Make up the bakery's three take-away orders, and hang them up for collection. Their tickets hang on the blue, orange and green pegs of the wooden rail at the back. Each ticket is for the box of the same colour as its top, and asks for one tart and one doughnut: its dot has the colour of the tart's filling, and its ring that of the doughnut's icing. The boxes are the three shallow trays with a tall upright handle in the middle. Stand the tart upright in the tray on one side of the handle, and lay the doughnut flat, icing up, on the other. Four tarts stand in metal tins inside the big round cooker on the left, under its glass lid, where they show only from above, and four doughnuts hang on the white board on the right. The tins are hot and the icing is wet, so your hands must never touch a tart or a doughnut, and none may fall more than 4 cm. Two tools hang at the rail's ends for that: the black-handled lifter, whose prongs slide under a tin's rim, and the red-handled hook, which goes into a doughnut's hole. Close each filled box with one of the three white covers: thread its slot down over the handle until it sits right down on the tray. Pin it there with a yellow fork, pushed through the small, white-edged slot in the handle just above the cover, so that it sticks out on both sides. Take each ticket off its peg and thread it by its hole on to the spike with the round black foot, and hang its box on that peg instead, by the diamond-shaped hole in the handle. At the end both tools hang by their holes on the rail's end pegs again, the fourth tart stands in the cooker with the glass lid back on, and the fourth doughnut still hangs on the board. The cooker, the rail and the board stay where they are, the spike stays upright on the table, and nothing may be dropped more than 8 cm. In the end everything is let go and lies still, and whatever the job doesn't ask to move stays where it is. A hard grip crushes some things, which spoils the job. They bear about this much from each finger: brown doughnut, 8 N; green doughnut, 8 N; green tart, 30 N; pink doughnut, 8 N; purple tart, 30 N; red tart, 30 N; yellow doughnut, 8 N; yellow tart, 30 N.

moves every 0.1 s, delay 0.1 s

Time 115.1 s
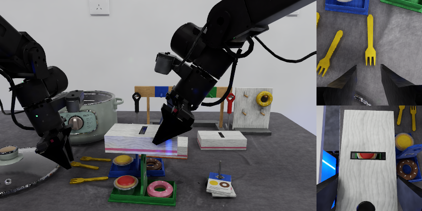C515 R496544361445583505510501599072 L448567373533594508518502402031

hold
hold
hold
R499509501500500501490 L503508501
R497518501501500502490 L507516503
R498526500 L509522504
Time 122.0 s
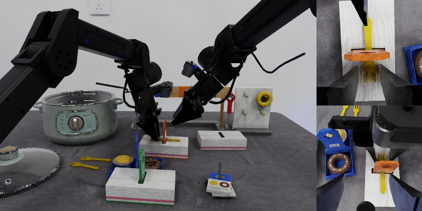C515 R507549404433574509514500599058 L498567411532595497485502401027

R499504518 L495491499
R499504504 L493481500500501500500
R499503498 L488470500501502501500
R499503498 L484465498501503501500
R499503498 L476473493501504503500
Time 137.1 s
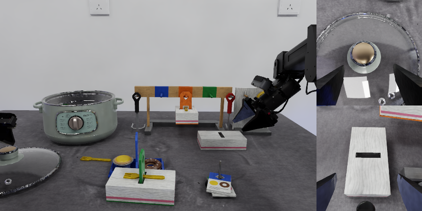C515 R559560424426567500501501600081 L406555377505577563600500492065

L495500502
L498499502
L499499502
hold
L499499501
L499499501
hold
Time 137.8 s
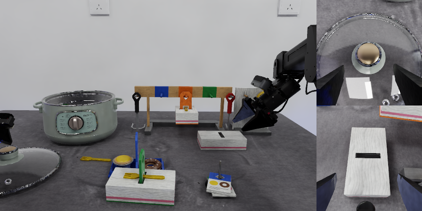C515 R559560424426567500501501600081 L405555377503577564600501494065

hold
hold
R500508501501500500500 L499504505
R501516503502500500500 L498509510501499500500
R501523503 L499515515
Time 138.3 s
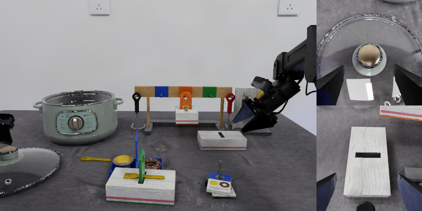C515 R559562424426567500501501600081 L405556378504576564600501493065

R501525502 L499519518
R501520500 L499517518
R501514500 L499514516
R501507501500500500460 L499509511
R501503501500500500460 L500508507
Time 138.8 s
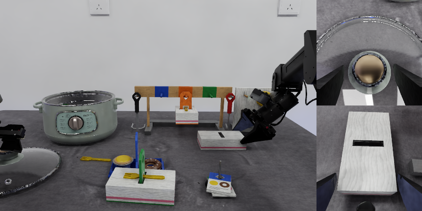C515 R559570424426567501501500600076 L405564385504576565600501493065

R501501500500500500460 L500504503500499500460
R501501500500501500460 L500502501499500500460
R501500499500501500460 L499500500499500500460
L500500500499499500460
R502494499 L500501499499499500460
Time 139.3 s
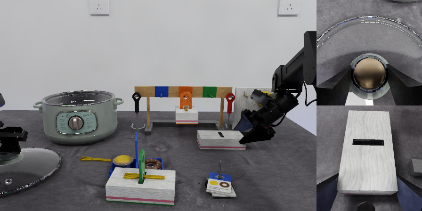C515 R558571424425566501501500600072 L405565386503576565600502493046

R502488499 L500501498498499500460
R500488497500500499490 L500490498
R499490495502499499490 L500480498
R495494488 L500468500
R493495483 L500457505504500500490
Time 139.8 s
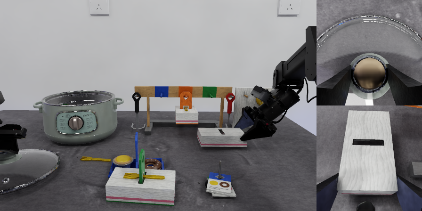C515 R558568422426567501501500600072 L406563384503580560600500494046

R492494483 L499454508505500500490
R491492483501500500490 L499455508504500500490
R489491481 L500456507503499500490
R488490481500500501490 L501456507504499500490
R487489482 L502455512504499501490
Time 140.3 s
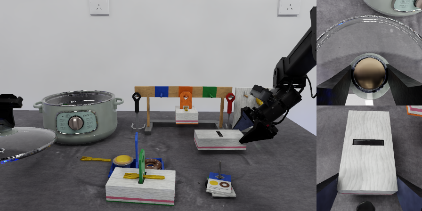C515 R554565413426567500500500600072 L406546384503580560600500495046

R486487481 L503455515504499501490
R485486483500500501490 L502458517504499500490
R482483482 L504462522504498500490
R479482479 L506465528505498501490
R476478479500500502490 L509468534506499501490
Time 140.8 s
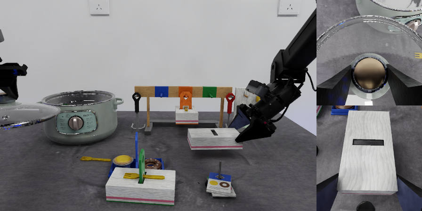C515 R547560403426568498499501600072 L408530390502580560600501496046

R475477481 L509471538507499501490
R475477484 L510477541506499501490
R475478487501500502490 L511479542507499501490
R481483492 L508482534507499501490
R479484491 L508484534507498500490
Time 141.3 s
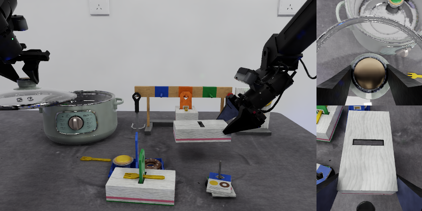C515 R536551396426568498497501600072 L414524405502580560600501496046

R475481490 L509485539507498500490
R469479490 L512488544507499500490
R468480491501500501490 L513488544507499500490
R467484493 L512489544507499501490
R467486494 L512490544507499501490
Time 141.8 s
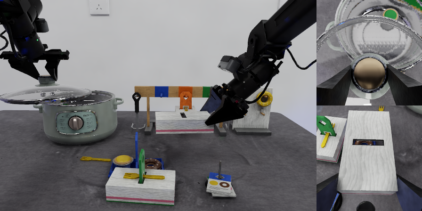C515 R523544391426567497496501600072 L420525420502580560600501496046

R466489496 L512492543506499501490
R465492496 L512493542506499500490
R467496497 L511493538506498500490
R472499499 L509493533505498500490
R477500500 L507491528505499500490
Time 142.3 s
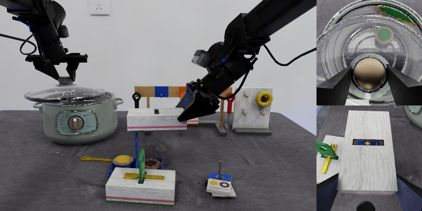C515 R507541388426567496496501600072 L427528436501580560600501496046

R486500502 L503489519506499500490
R489500501 L502489517506499501490
R490500501 L503488519506499501490
R489501500 L504489520506499500490
R491501500 L503489516506499500490
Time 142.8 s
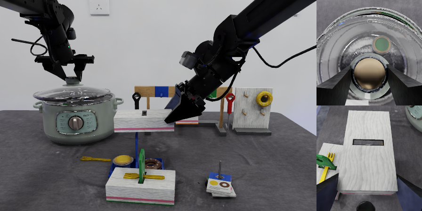C515 R500542387426567497497501600072 L429529443501580561600501496046

R492500501 L502489514506500500490
R492499501 L502488515506500500490
R492499501 L503488516506500500490
R492500501501499501490 L504488516506500500490
R494499501 L503488512506499500490
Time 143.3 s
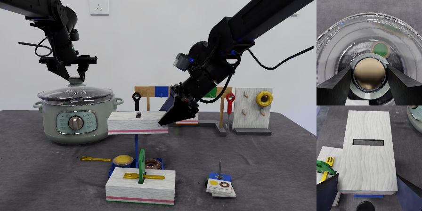C515 R497543387426568496497502600072 L430529446502579561600501496046

R497497502 L501488509506499500490
R498495502503500502490 L499487508506499500490
R498495502 L499487508506499500490
R498495502 L499487508506499500490
R498495502 L499487508506499500490
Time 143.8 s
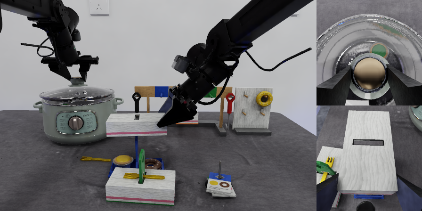C515 R496544387426568496496502600072 L431529447502579561600501495046

R498497501 L499489507505499500490
L499491505504499500490
L500494503
L500497501
hold
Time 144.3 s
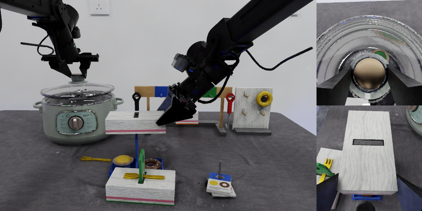C515 R496543387426567497496500600072 L431527449501576565600501497046

hold
hold
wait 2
R499509500 L500503500
R498517501500499501490 L500507500499501501490
R498525501 L500510500
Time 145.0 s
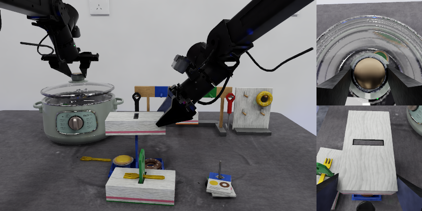C515 R496545387426567497496500600072 L431526449501576565600501497046

R499528501 L500512499
R499525502 L500511499
R499520502 L500508499
R499521502 L500507501
R500525501 L500508501
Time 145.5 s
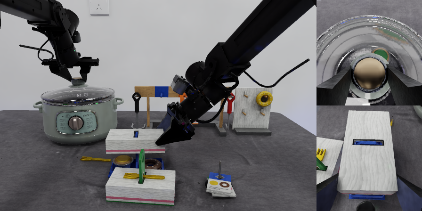C515 R495556387425567497496500600072 L431530449501576565600501497046

R500530501 L500508500
R500531501 L500507499
R500524501 L500504499499501501517
R500516501 L500503499499501501517
R500507501 L500503498498500501515
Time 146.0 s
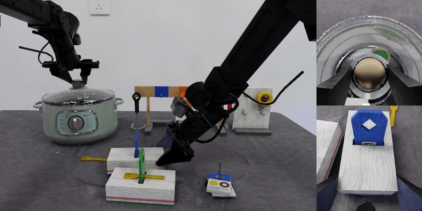C515 R495569387425567497496500600072 L431530450501575566600501497053

R501504500499500500490 L500512494494500501500
R501502500499500500514 L501513485491501500500
R501502500499500500510 L502503480492502500500
R501501499499500500508 L504487476494506499500
R502502499 L506479474495511499500
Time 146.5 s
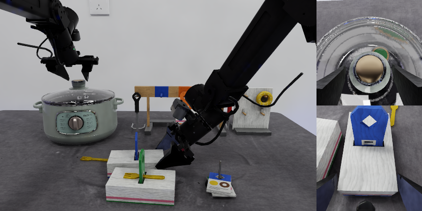C515 R495570387425566497496500600081 L431528446502576565600502496061

R502493499 L508486472493516500500
R502483499498500498500 L509495471490519501500
R502472499499502498500 L512504470489520502500
R503468498500503497500 L512508470489521502500
R505473489500506495500 L514511471489521503468
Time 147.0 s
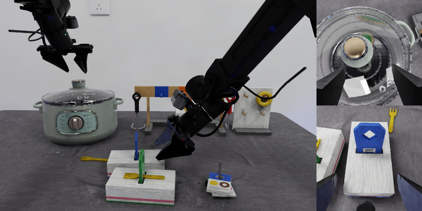C515 R496562386425567497496501600081 L435521435516582556596501471061

R506479481500507494500 L514512472489521503468
R505485474500508495477 L515514472490521504480
R504488472501508495477 L515516472490521504500
R501491470501508496487 L515518472490521505500
R500493470501508496500 L514518472490521505500
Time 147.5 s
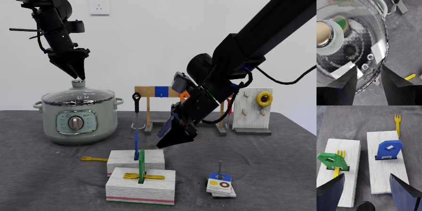C515 R497552375429571503505501600059 L440525424524589539582503443030

R496496469500506497500 L514519474491521505500
R493497468500503498500 L513519475491520505500
R495499480 L509514481493514503500
R498499494 L508516481493514504500
R500500503501503499500 L509519478492517506500
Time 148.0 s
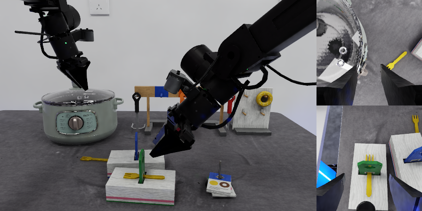C515 R494551361432573505509502600059 L445531416525593525563504422030

R501500503 L511522475492520508500
R501499502 L511523476492520508500
R501499502 L510523478493520508500
R501500502 L510523480494521508500
L509526480494521508500
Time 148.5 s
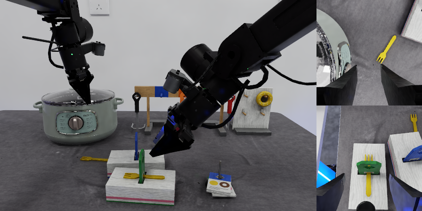C515 R494551361432573506511502599059 L450540408519597513537505407030

L508527481495520508500
L506529483495520508500
L505530485496520509500
L503530487496519508500
L501529489496516507500
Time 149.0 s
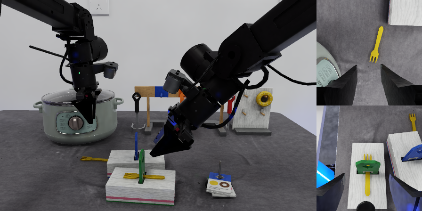C515 R494551361432573507511501599059 L454552402508599506506506400030

L500524491496513505500
L500516493497508503500
L499514493496505502500
L497514493496504502500
L497514492495504502500
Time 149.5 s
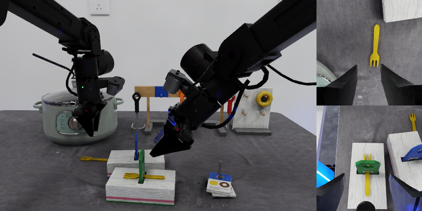C515 R494551361432573507511501599059 L454560402503600506491507401030

L498512492495503501500
L498512492495503501500
L498512491495503501500
L497512491495503501500
L498510492495502501500
